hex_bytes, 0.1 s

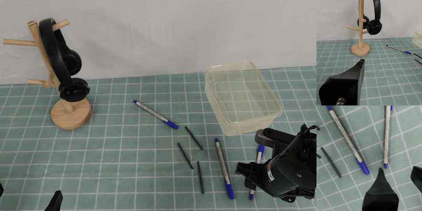R 208 574 200, 2 99 16, 93 4 -36, 46. L -233 428 139, 13 33 94, 99 1 -14, 100. Camera 641, -3 80 60, 100 4 0

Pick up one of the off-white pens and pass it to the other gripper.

7F77E681A7EC7F080B8D4800800800800800800000
